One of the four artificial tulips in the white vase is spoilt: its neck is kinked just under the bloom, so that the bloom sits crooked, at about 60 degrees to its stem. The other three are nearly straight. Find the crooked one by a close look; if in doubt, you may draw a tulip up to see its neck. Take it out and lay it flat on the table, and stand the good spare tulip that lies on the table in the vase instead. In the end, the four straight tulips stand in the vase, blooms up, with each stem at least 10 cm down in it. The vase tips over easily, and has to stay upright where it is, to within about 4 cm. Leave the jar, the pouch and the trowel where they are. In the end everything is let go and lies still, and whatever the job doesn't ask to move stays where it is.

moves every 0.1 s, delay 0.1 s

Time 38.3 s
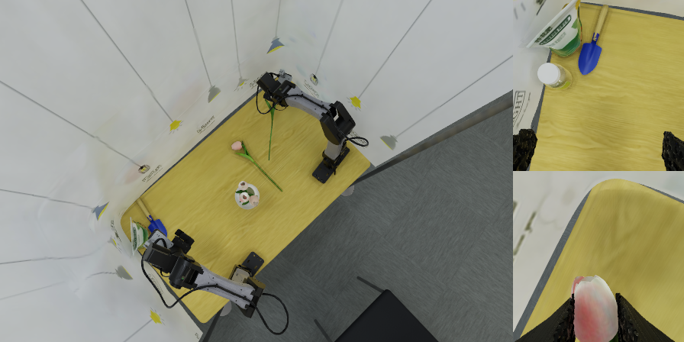C580 R524857401498592540592518465030 L428806240464589528561500579094

R462454495508487519500
R454447492509484523500
R448444492509482525500
R448443490509480525500
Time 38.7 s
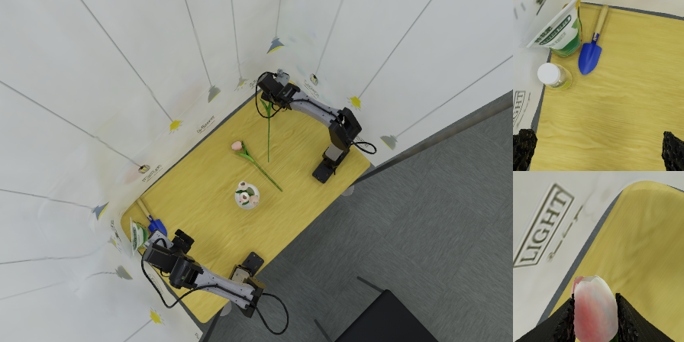C580 R517845398481587545591533475030 L428806240464589528561500579094

R448441488510480526500
R449439485510479526500
R449435482511478527500
R451432480512478527500
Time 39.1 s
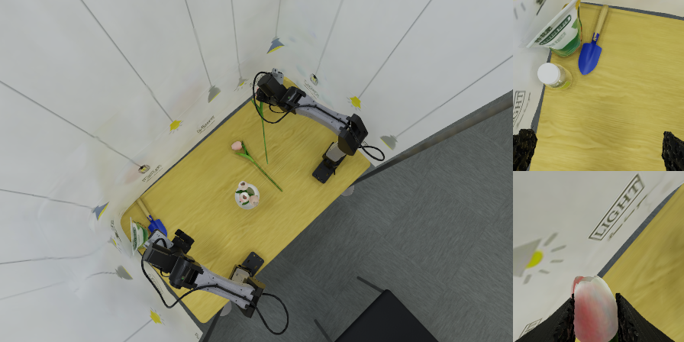C580 R506831392457578545585551492030 L428806240464589528561500579094

R453429477512477527500
R455427474513477528500
R457425472513477528500
R461424469513476528500
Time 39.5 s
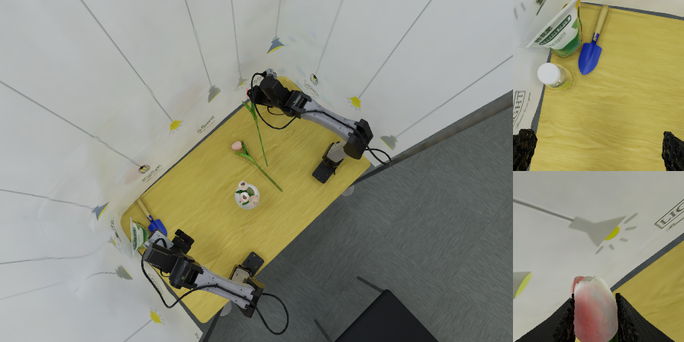C580 R497816385436564541574567510030 L428806240464589528561500579094

R463422466514476528500
R471437476512481523500
R474435473512481523500
R475432469513480524500
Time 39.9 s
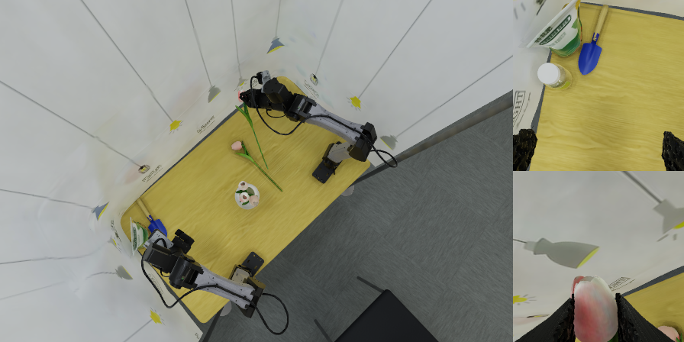C580 R490802377420549533558577526030 L428806240464589528561500579094

R475424460514477527500
R480433468513481523500
R484431467513481524500
R486429463514480525500
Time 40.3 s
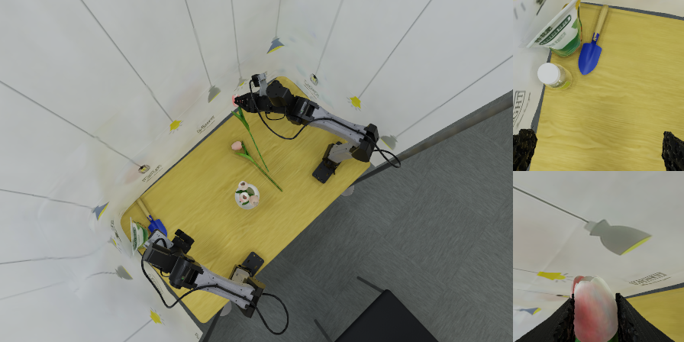C580 R485791368409536523542583537030 L428806240464589528561500579094

R486425454515477527500
R490435463513481524500
R494433462514481525500
R497432458514480526500
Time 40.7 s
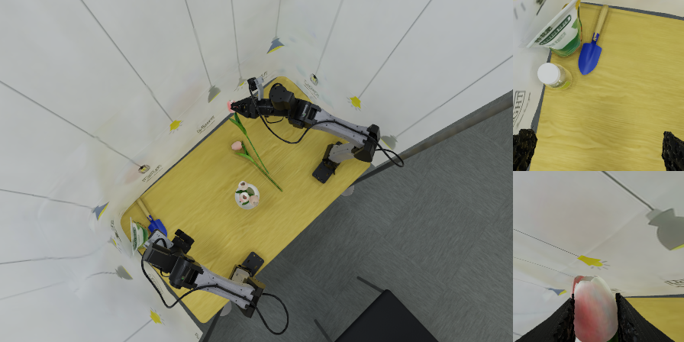C580 R482780358403522510524585547030 L428806240464589528561500579094

R498428448515476528500
R500436459513481524500
R504435458514481525500
R508435454515480526500
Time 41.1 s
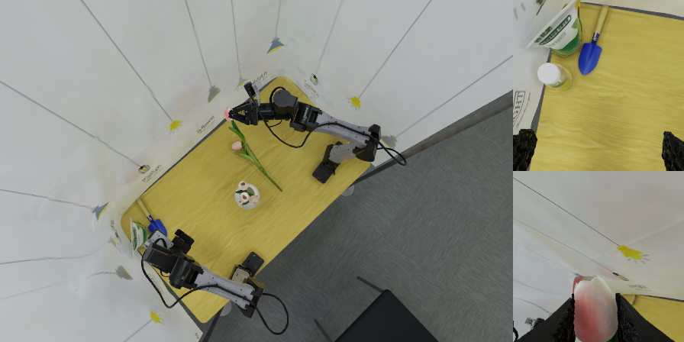C580 R481770347400508495504584554030 L428806240464589528561500579094

R511433445516477528500
R515433441516475530500
R519433441516475531500
R522438444516476530500
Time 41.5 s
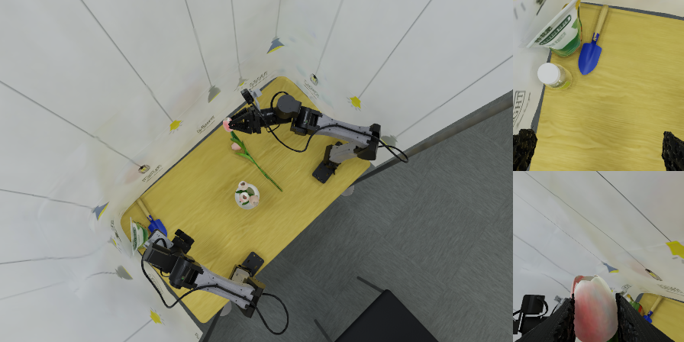C580 R481759333403494477481579559030 L428806240464589528561500579094

R524442447515478529500
R522451457513482526500
R523456458513482525500
R525460456513482525500
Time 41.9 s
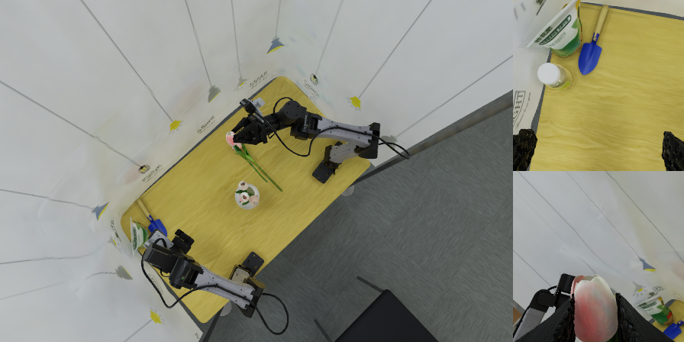C580 R485749320411481458458569559030 L428806240464589528561500579094

R523464461512484523500
R524467459512483524500
R525469459512482524500
R522473464511484522500
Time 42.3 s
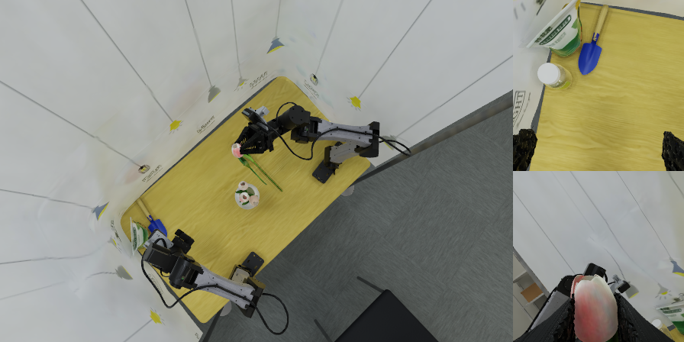C580 R490743309422473444441559555030 L428806240464589528561500579094

R521477466511485522500
R519482471510487520500
R517485472509488519500
R516486475508489518500
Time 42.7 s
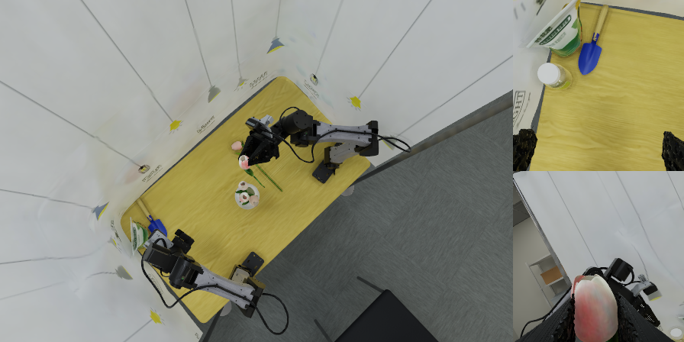C580 R495738299434468432427547549030 L428806240464589528561500579094

R512488481507492516500
R511489484506493514500
R510490486506494513500
R510491487506494513500
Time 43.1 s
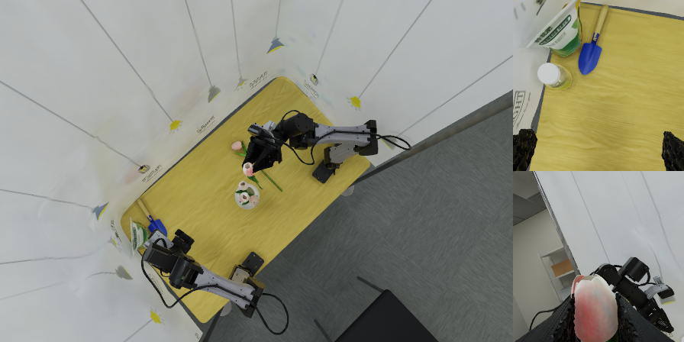C580 R498737294441466426420541545030 L428806240464589528561500579094

R508492487505494513500
R507493487505494512500
R507494487505494512500
R507494489505495511500
